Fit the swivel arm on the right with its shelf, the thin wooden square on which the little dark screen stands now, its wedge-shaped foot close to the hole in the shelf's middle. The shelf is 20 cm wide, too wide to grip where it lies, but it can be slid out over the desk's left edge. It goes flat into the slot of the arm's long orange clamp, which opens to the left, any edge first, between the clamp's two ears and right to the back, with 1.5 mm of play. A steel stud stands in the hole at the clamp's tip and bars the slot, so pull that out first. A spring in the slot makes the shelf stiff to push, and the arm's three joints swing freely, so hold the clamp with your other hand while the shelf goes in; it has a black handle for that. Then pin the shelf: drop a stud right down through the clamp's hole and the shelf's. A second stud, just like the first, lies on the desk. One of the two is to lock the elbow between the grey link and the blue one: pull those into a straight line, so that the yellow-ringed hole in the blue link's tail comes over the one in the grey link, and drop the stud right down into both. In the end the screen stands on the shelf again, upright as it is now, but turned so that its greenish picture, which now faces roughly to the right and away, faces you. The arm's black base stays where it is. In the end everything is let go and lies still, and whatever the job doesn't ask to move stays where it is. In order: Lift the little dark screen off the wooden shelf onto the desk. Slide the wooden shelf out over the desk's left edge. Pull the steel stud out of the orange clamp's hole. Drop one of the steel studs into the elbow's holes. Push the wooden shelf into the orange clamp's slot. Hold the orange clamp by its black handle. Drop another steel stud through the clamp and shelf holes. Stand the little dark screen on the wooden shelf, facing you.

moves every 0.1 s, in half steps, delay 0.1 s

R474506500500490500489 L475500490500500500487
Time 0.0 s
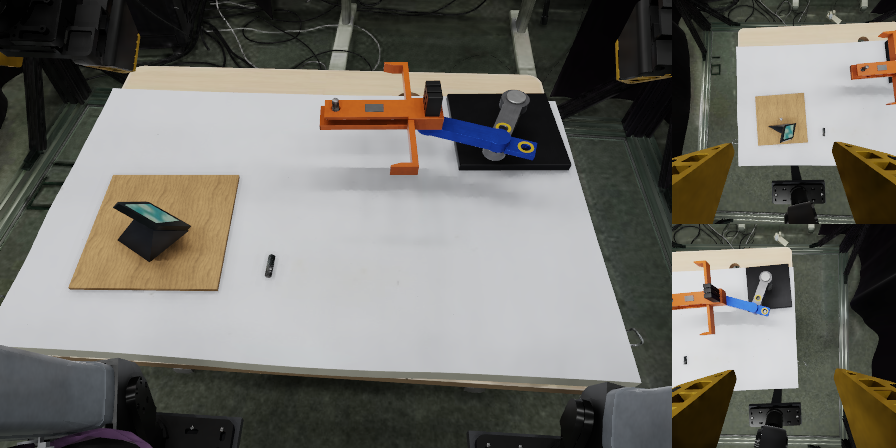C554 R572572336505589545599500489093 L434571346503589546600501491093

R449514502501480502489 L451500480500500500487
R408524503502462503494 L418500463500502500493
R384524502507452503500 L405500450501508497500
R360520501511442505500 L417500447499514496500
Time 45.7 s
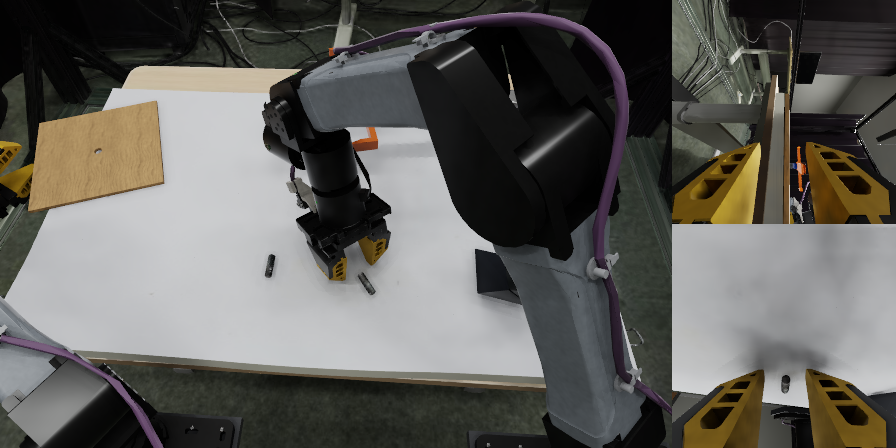C554 R500643331516595474586499550036 L365644388552500586497400502040

R522496469483500489500
R520496475487500492500
R513498484491500494500
R508498490495500496500
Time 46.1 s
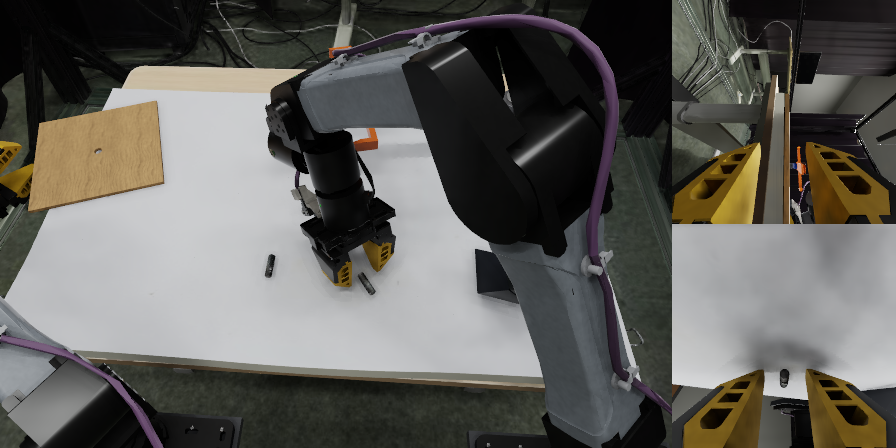C554 R502643328519593468586499551036 L365644388552500586497400502040

R506498494
hold
hold
hold
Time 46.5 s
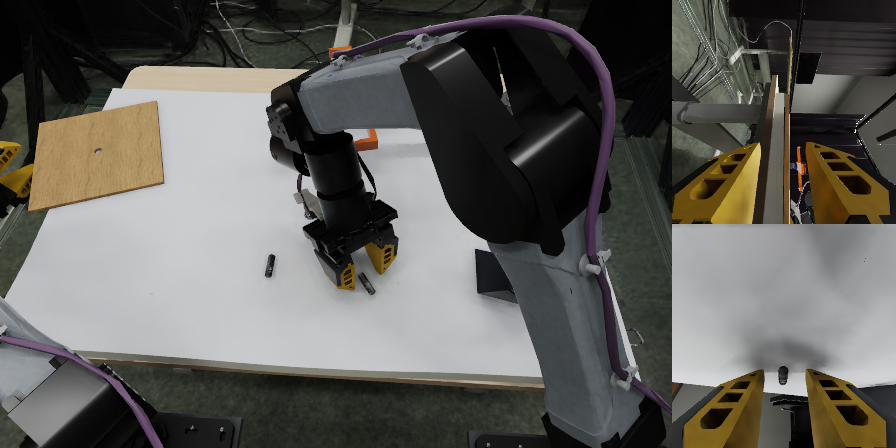C554 R502643327521592467586499551036 L365644388552500586497400502040

R500500500500500500464
R502502499500500500464
R502500499500500500485
R502502499500500500493
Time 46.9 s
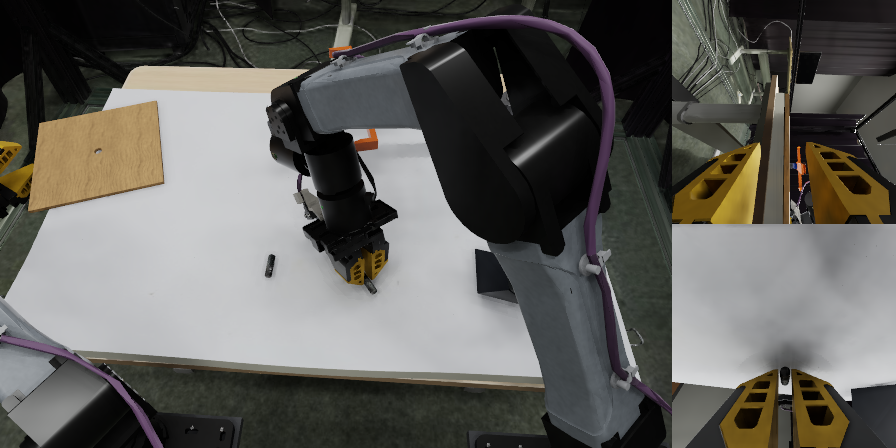C554 R502643327521592466586499551008 L365644388552500586497400502040

R500500500500500500493
R502500499500500500493
R501476494511498505493
R502450489519498511493
R504424492534498519493
R494402509548498529493
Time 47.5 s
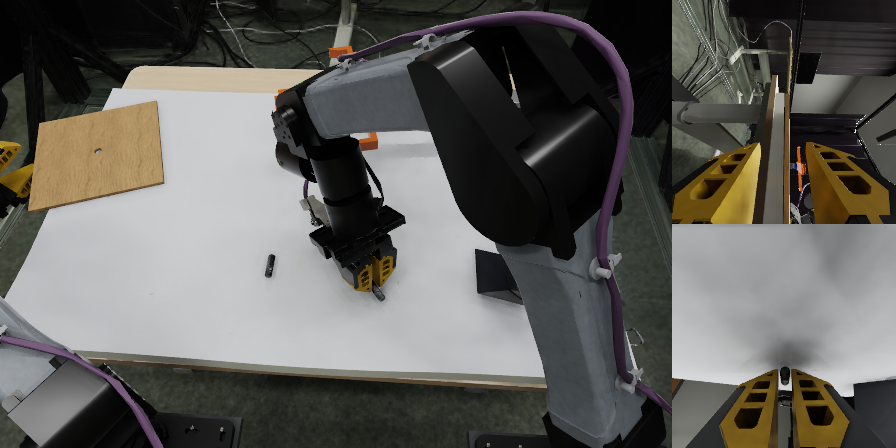C554 R506641323522591465586499551008 L365644388552500586497400502040

R494394538564502535493
R500398558571506535493
R508404581581510535493
R513406599589514537493
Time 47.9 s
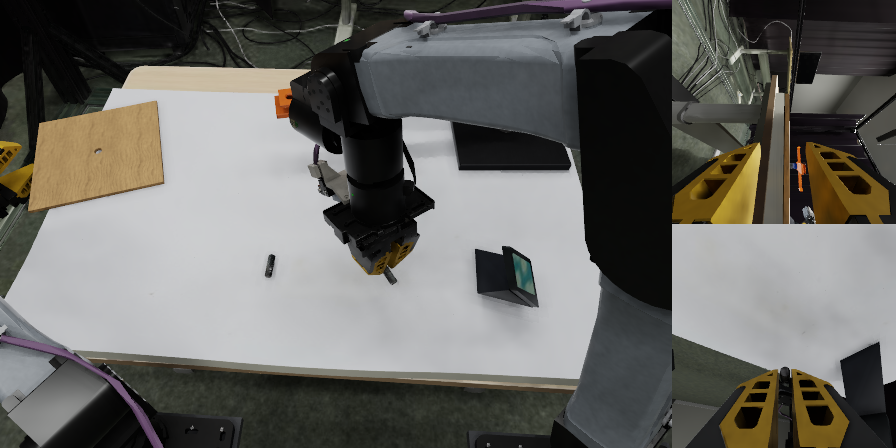C554 R507627322510598483586501551008 L365644388552500586497400502040

R515402614595516538493
R511396622600516539493
R508388629603516540493
R507380632604514542493
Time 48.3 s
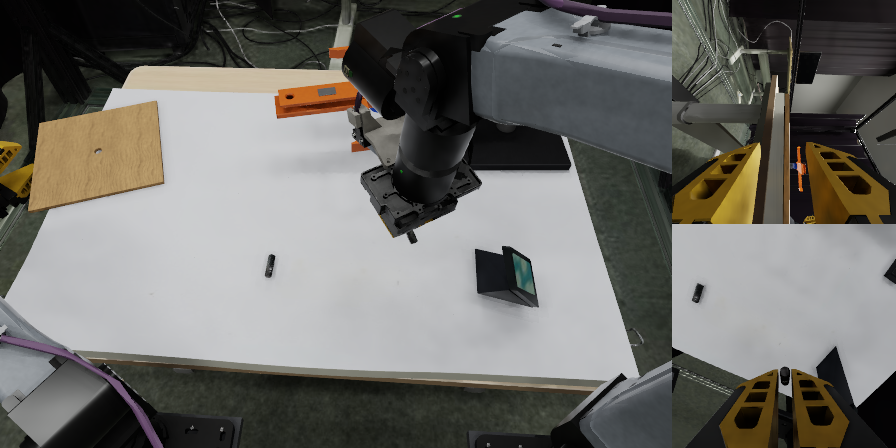C554 R515615331493598521590497543008 L365644388552500586497400502040

R508368636607514542493
R508356636610514543493
R513348640614514542493
R519336645617514543493
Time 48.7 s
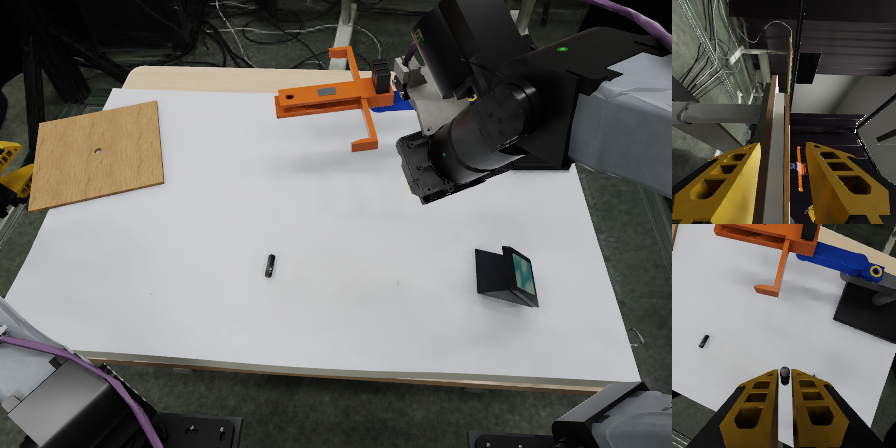C554 R520606343482582554594497535008 L365644388552500586497400502040

R538334659616512538493
R549326669618508537493
R558338672610500528493
R562356670599494519493
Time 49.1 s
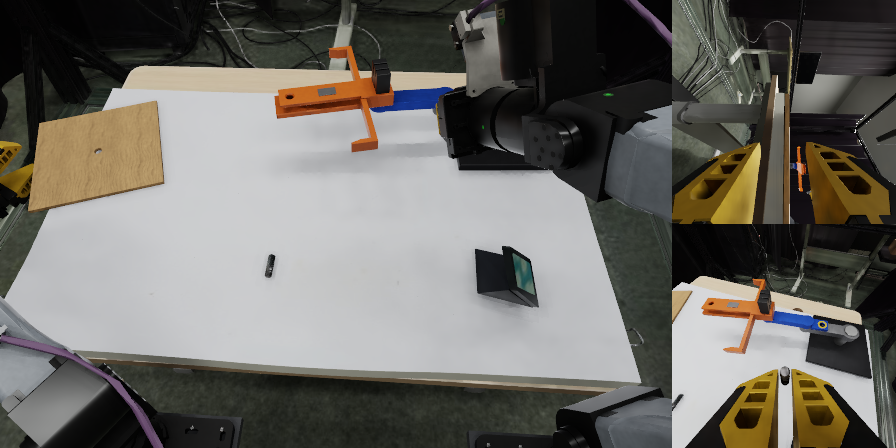C554 R531598361481555582597499523008 L365644388552500586497400502040

R554380651583490510493
R544388629574488504493
R520390604566486502493
R508392588560488501493
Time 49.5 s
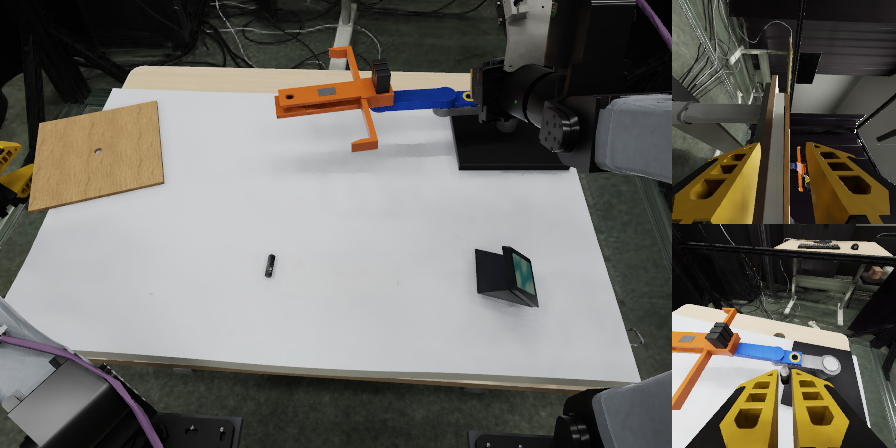C554 R544602380481541589598500521008 L365644388552500586497400502040

R498408570550490500493
R494426559540492500493
R495442554534494501493
R495450551532496501493
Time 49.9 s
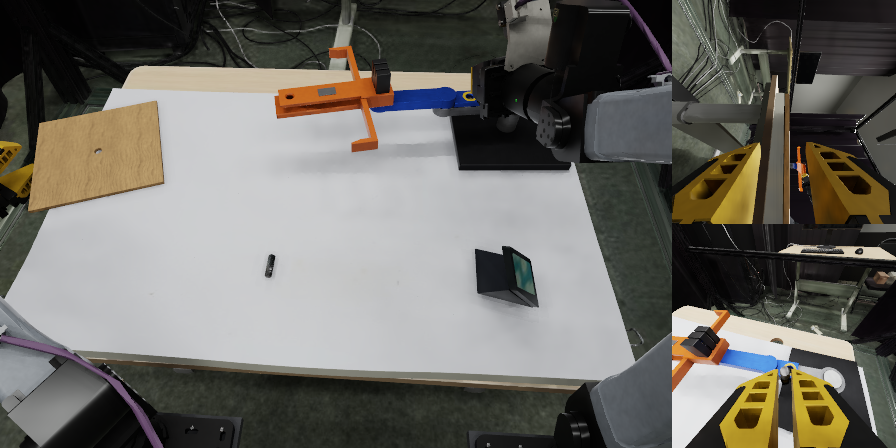C554 R545607386477540589597501524008 L365644388552500586497400502040

R497446550532498501493
R497440550533498500493
R499432549533498500493
R497426550536498500493
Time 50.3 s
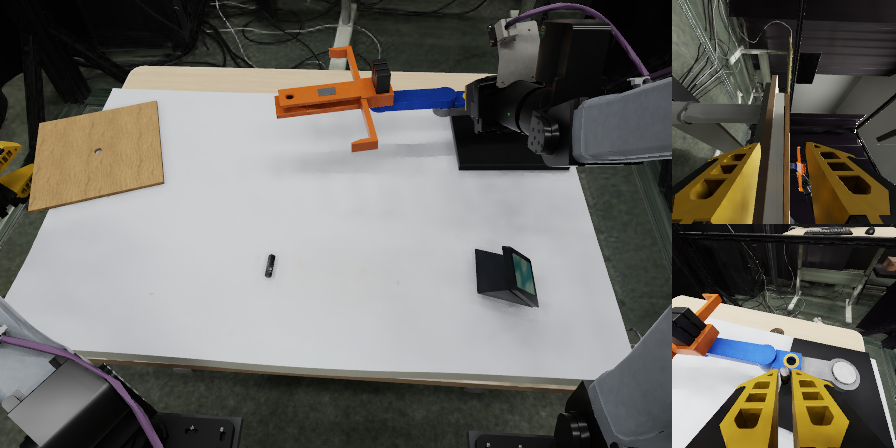C554 R545615387477545586597503525008 L365644388552500586497400502040

R497416547538498499493
R497408547539498501493
R497402547540498500493
R497402547540498500493
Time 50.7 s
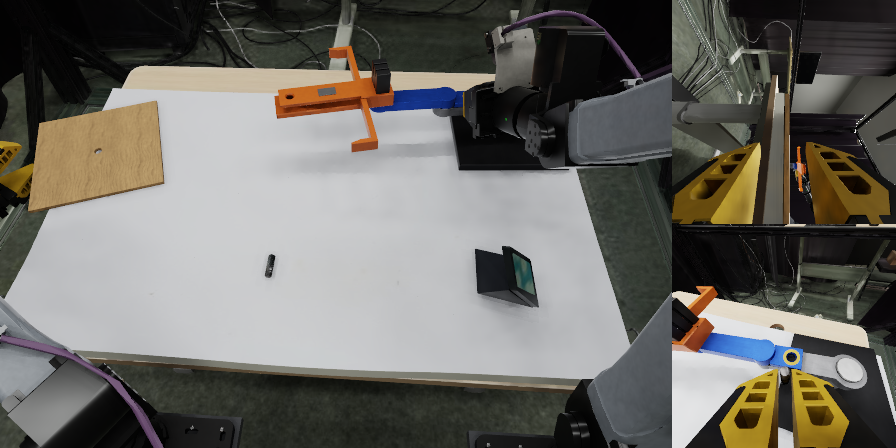C554 R545618387476547585597503525008 L365644388552500586497400502040

R497402547540498500493
R497404547540498500493
R499410542538500499493
R498430530532500501493
R499450520524500501493
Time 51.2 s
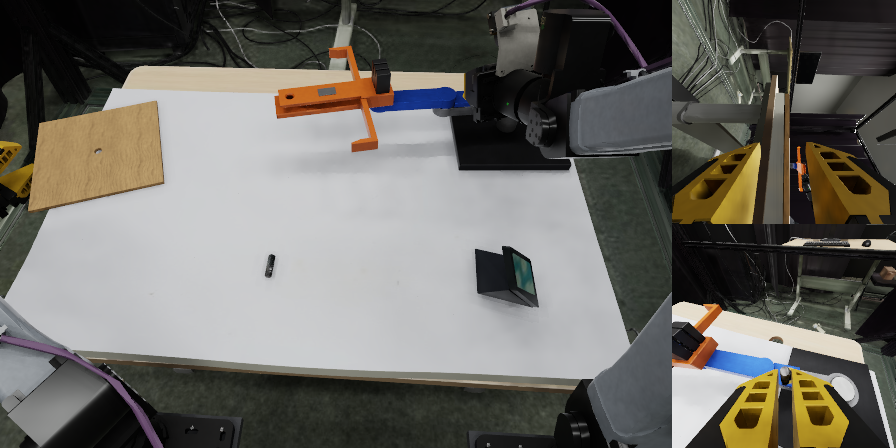C554 R544612390476541588597502526008 L365644388552500586497400502040

R500462514519500500493
R499470510514500500493
R500480507510500501493
R499488503
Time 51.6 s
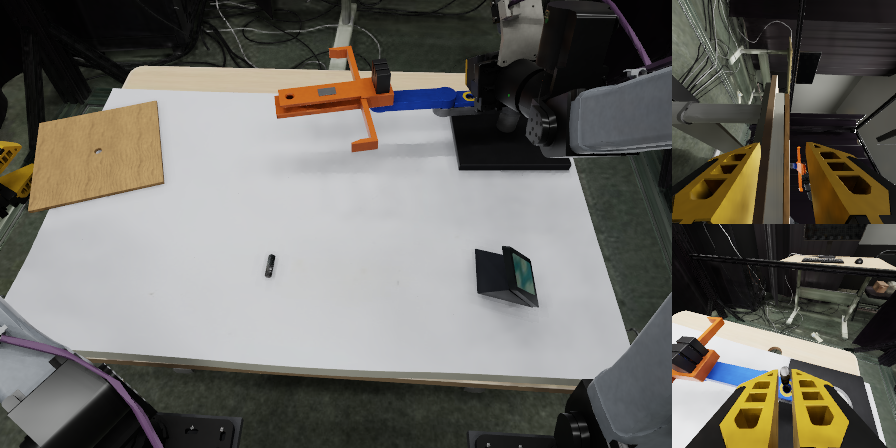C554 R544607392476533591597499526008 L365644388552500586497400502040

R498494501
hold
hold
hold
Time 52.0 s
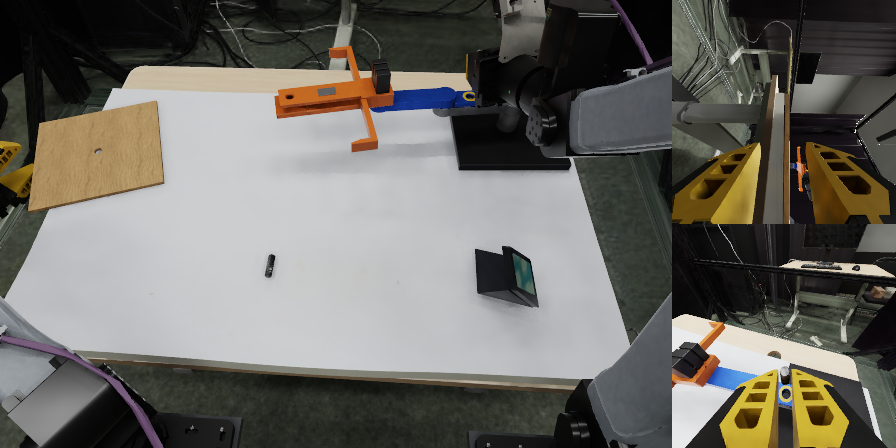C554 R544605393476530592597499526008 L365644388552500586497400502040

hold
R499504498
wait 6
R501508502
R502516503494500499493
R502526503493500500493
R503534505490500499493
R502536503490500499493
R502534503491500501493
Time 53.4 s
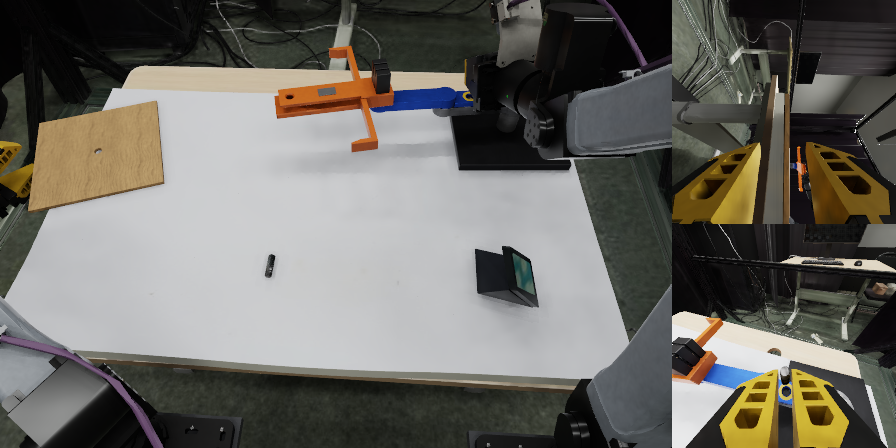C554 R544609393476533591597499526008 L365644388552500586497400502040

R501530502493500500493
R501524502493500500493
R501522502
R501522502494500499493
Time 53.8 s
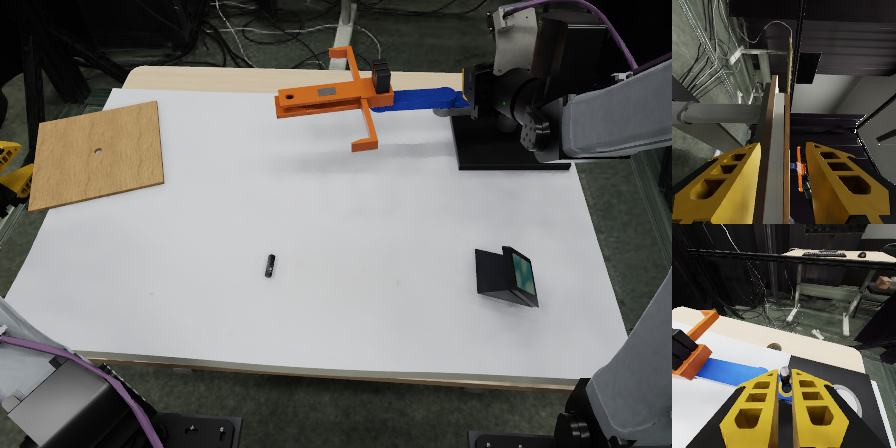C554 R544612394476535590597500526008 L365644388552500586497400502040

R501524502493500500493
R501524502493500500493
R501516502
R501512502
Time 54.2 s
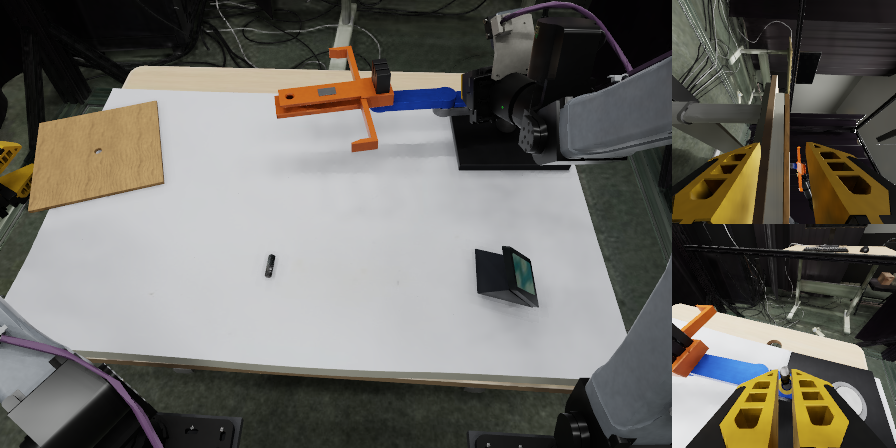C554 R544615394476537590597501526008 L365644388552500586497400502040

R501508502
R501508502
R501508502
R503508501
R502508499
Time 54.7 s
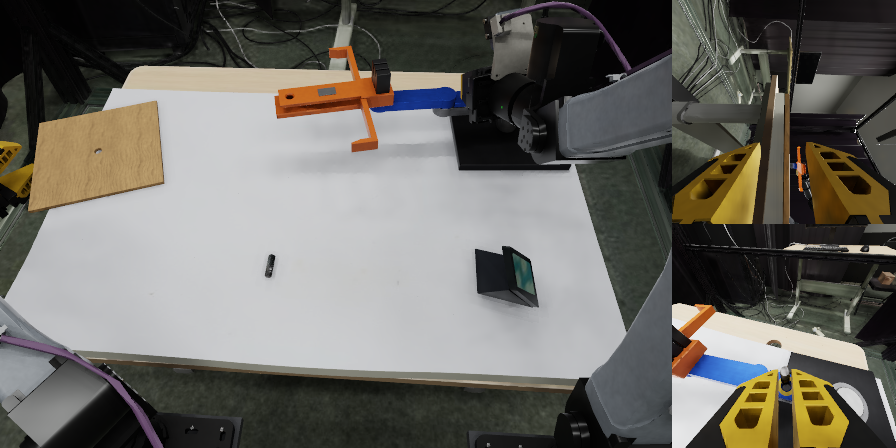C554 R544615394476537590597501526008 L365644388552500586497400502040

R501508497
R502506499
R502504499
hold
